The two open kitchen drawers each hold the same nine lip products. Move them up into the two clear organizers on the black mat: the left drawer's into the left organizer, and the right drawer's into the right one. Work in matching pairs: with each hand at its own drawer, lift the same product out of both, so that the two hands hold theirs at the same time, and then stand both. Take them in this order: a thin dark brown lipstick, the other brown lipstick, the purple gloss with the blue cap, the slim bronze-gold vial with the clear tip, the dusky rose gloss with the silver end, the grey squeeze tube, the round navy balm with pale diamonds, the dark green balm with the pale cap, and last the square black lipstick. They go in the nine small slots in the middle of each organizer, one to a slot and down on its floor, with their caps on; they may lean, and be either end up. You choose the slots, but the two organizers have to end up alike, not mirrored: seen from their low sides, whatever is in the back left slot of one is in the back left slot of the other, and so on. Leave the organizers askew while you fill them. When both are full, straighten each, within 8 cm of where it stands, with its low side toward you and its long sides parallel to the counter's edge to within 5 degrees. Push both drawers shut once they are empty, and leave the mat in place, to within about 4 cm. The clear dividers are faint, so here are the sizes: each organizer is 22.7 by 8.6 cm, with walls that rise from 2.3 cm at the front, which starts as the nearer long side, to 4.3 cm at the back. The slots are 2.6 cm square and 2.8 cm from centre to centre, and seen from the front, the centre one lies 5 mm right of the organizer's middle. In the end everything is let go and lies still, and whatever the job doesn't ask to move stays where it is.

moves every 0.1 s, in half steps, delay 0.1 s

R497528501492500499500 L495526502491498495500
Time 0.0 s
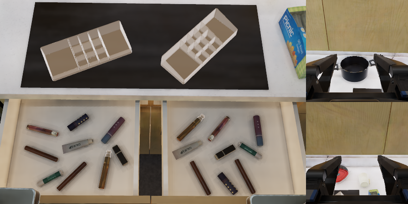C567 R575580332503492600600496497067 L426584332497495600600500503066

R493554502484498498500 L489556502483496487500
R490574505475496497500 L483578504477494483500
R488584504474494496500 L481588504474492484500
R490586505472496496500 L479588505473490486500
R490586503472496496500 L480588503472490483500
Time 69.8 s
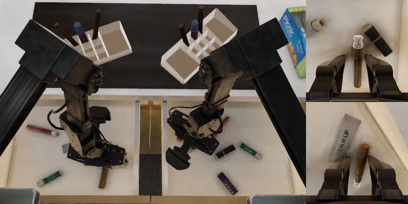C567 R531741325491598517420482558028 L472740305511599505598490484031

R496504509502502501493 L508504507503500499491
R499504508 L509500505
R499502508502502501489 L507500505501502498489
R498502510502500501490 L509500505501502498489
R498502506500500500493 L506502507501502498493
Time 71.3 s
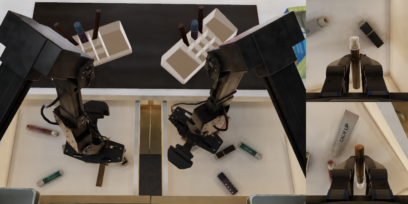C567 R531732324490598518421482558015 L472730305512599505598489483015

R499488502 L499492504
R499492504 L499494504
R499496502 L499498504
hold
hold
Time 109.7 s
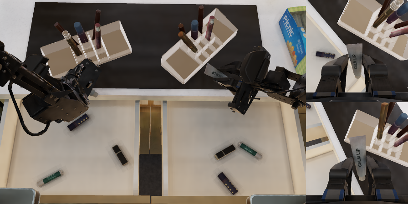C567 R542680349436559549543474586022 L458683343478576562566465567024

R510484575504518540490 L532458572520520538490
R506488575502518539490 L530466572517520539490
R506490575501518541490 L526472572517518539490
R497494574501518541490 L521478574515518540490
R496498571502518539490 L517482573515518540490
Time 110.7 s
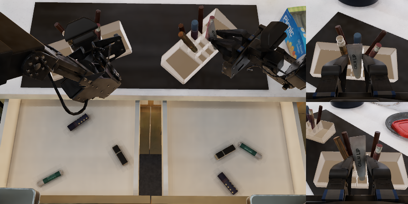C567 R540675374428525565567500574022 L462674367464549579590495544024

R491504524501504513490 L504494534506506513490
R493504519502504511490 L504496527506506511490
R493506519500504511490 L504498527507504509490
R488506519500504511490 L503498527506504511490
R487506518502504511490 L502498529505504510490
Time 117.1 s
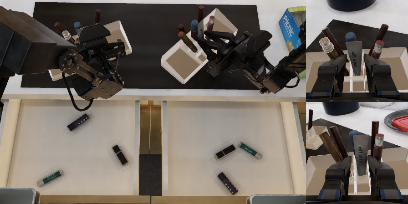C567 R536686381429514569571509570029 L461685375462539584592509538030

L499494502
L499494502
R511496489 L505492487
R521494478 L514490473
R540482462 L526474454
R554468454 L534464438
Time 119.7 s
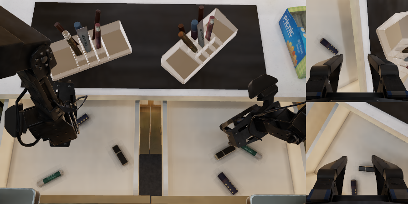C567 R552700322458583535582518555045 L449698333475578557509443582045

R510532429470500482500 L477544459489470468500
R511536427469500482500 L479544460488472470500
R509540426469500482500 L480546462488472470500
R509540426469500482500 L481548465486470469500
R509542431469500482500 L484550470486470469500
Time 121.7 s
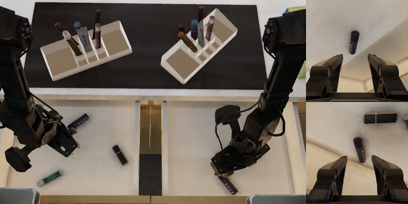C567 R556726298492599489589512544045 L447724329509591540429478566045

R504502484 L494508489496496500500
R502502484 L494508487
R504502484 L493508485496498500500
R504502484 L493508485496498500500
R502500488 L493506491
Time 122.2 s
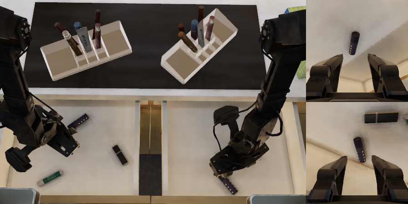C567 R556726297493599487589512544045 L447725328509591540428479566045

R500500494 L495502496
R500498494 L495502496
R502500494
hold
R501500496
hold
R501500496
R501498496
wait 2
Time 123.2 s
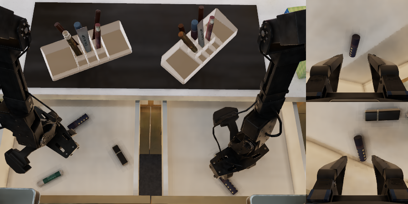C567 R556726296494599486589512544045 L446725328509592539427479565045

hold
hold
R499524497499498502494 L502524507498500499488
R497550492499498502494 L504548517498498499488
R493562495 L505558526500498500492
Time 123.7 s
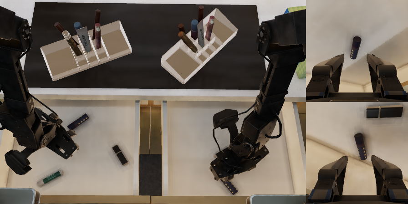C567 R557727295494599485589512544043 L446726327509592538427480566041

R493560502 L506552530
R493550502 L506542528
R494540504 L506534524
R495530507 L507524522
R495522507 L504518517
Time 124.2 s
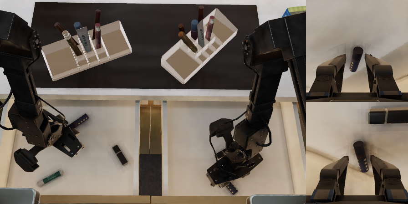C567 R556739293494599484589513544040 L446737331508592538427480565033

R495514509504498501481 L505512515502502501487
R495510507504498501481 L503508514502502501487
R495508507504498501490 L504502512502502501493
R497506507 L505500510
R497504507502500501488 L502500511503502499488
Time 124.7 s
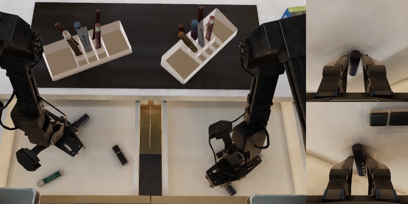C567 R556741293494599485589512545021 L446740332508592537426480565021

R497504507502500501488 L504500512503502499488
R496504509502500501491 L502500507502500501491
R498502506500500500492 L502498505502500501492
R497502507502500501492 L502500501500502500492
R497490507 L501488496
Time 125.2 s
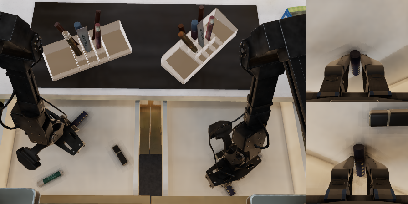C567 R556741293494599485588513545018 L446740333508592538426480565018

R498476510 L500474494
R501446515 L496448481
R502420516 L496426473
R505438510 L497442480
R505468504 L500470489
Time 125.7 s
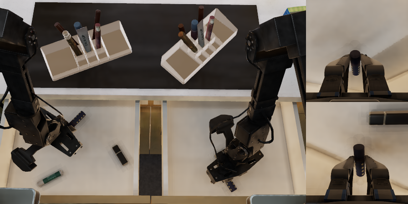C567 R555733295493599486588512546018 L446732330508592538427480565018

R504486500 L500488494
R504490500 L501492496
R503490503 L500492496
R503490503 L501492496
R501494503 L503494499
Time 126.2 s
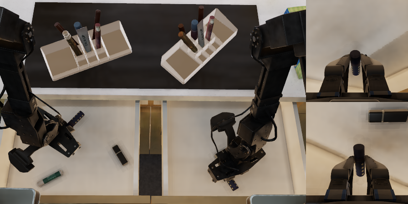C567 R556731295493599486588513546018 L446730329508592538427480565018

hold
hold
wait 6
R501486515505500504490 L504486495503508508490
R500474528512498507490 L508470495506516517490
R499458547521498512490 L515454493508524524490
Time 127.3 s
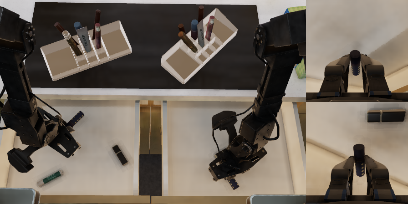C567 R556729296492599488588513546018 L446728329507592539429477567018

R498450555526498516490 L519444495510528530490
R498446561528498517490 L517440496509530531490
R499446559530496518490 L517440496509528533490
R497446559530496518490 L515440499509528533490
R497446559530496518490 L517442500509528533490
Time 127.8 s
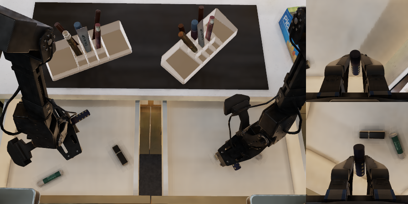C567 R556718308481598506586514549018 L451715328495589545455458579018

R497446563530496518490 L516442502509528533490
R497446559530494518490 L518444505509528533490
R499446559530496518490 L519444507507528533490
R498446561531496518490 L518444509507528533490
R497448563531496518490 L518446513509526533490
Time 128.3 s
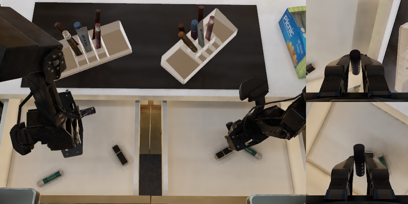C567 R556705321468591526583514554018 L455703328485583553489445583018

R495448562532496517490 L520448516509526533490
R495450562530496518490 L522448521509526533490
R497450565530496518490 L525448529509526533490
R497452570531496518490 L529450537509526533490
R497452576534496517490 L532454540511526534490
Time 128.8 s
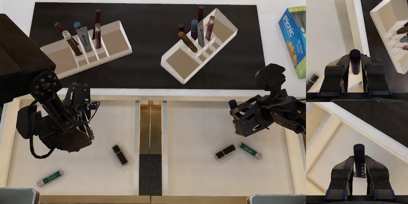C567 R555695332456579543580513559018 L459691331476575561524444579018

R494454577534496517490 L530456544511524534490
R496456578534496517490 L531458548510524536490
R494462577531496518490 L531460555508524535490
R493470574530494518490 L530462556508522535490
R490478571530494518490 L528466560507522537490
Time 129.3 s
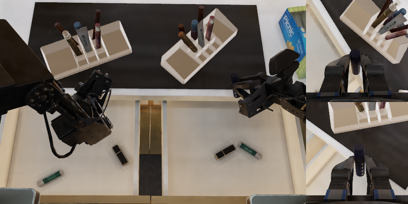C567 R554685346445560558577509563018 L463683339468565569556453569018

R489478573531494520490 L525470563509522538490
R487484574529494520490 L521478564507522539490
R485488573530494518490 L517482567507522539490
R477492571530494518490 L510488570506522541490
R472494567530494518490 L500490573507518539490
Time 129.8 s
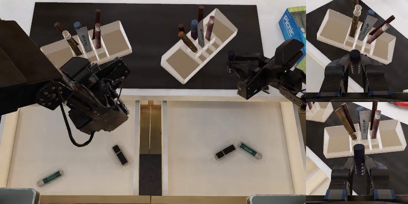C567 R552680360436540566573506568018 L468678350465552577579473555018

R476496546521494512490 L498494555505512526490
R472500541517494511490 L499496549505510521490
R473502537518496509490 L497500546505510521490
R471504536516496508490 L495500547505510521490
R473502530514496508490 L492500542504506517490
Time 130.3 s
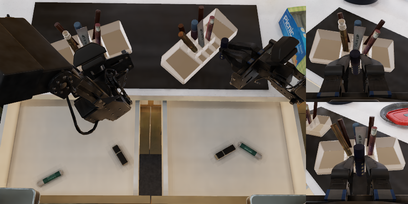C567 R547680369431525568571503570018 L467677359463544582589490545018

R481502523510496506490 L496498533505504510490
R483500521510496506490 L497500529503504508490
R484502520509496504490 L497500529503504508490
R480502520511496504490 L495500530503504510490
R480504520509498504490 L493500529505504510490
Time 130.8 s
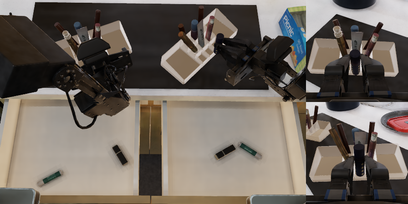C567 R545680372430518569570502571018 L466678363463540584591497541018

R478502519509498504490 L493500529505504510490
R484500515507498503490 L495500524504502506490
R488498510507498503490 L497498520
R493500508 L498498516
R493498508 L500496517
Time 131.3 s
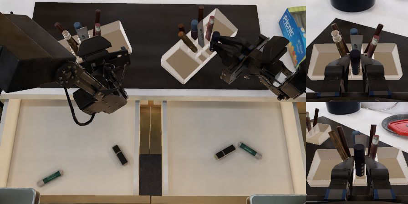C567 R543681374429515569570502572018 L465679365463538585592502539018

R492498510 L501496515
R493500508 L499496513
R493500506 L500498506
R495500502
hold
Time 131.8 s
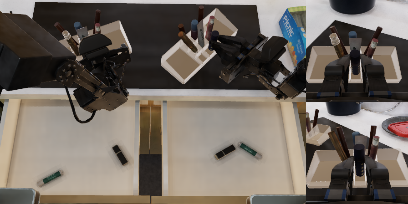C567 R542681374429513569569501572018 L465678367463537585592501539018

hold
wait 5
R500504500498498499490 L500506500
R499506502 L500510500497500501490
R500512500 L501512503
R500518500 L499516502
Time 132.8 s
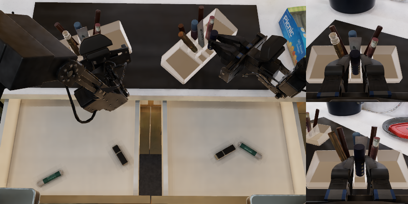C567 R542681375428513568569500573018 L465679367463537585592502539018

R498522499 L499520502
R498524499 L499520502
R497514501 L499514502
R499512502 L501512503
R499514502 L501512503
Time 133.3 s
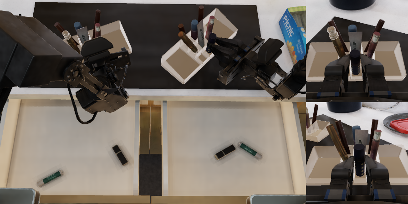C567 R541685375428514568569501573018 L464683367463538585592503539018

R500514500 L501512503
R500514500 L501512503
R499516497 L501514503
R500512500 L500512500
R500508500 L500506500
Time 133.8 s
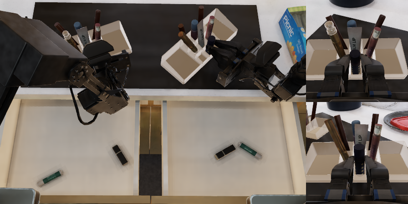C567 R541688375428514568569501573018 L464686368463538585592503539018

R500504500
hold
hold
hold
R499500497499500502514 L500500500501500498514
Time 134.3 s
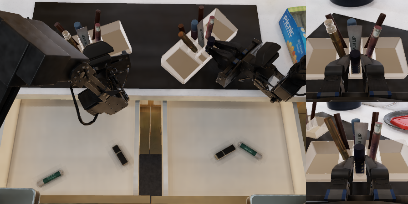C567 R541689375428514568569501573018 L464686368463538585592503539018

R501502498499500502507 L500500500501500498506
hold
hold
hold
hold
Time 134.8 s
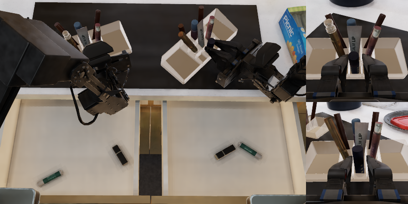C567 R541689375428513568569501573025 L465686368463538585592502539024

hold
R512498490 L504498484
R523492479 L511494470
R542482463 L526480450
R558470454 L540468434
R549466467 L535468449
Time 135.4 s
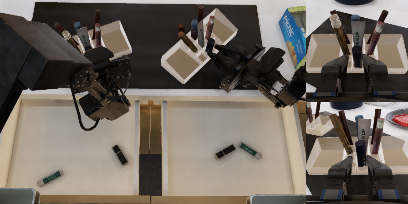C567 R544689370427514567568502574025 L465686363462538584591502540024

R533478465495504490500 L516486457486508503500
R520494454489502479500 L499504459469512508500
R517500444485502473521 L490510453460514510521
R520500443485502473521 L490512453460516510521
R525502445483504472512 L488514453460516510513
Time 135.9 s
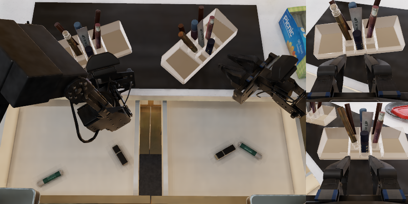C567 R550687361430526566569499573038 L468685353466550580594513532037

R522504442483502472500 L486516452459516508500
R524506443482504469500 L484516451459516508500
R525508441482504469500 L485518449459518508500
R525510441481504471500 L483518449459518508500
R523512440481502471500 L481520448459518508500
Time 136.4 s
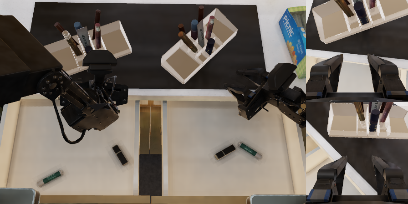C567 R554690349439549562568493573045 L465690342471571564595528512044

R525514439481502471500 L480522447459516508500
R524514438481502471500 L478524445459518506500
R524518438479502471500 L478524445460518504500
R521520440478502472500 L475524443460518504500
R519526439477500472500 L473528441459518506500
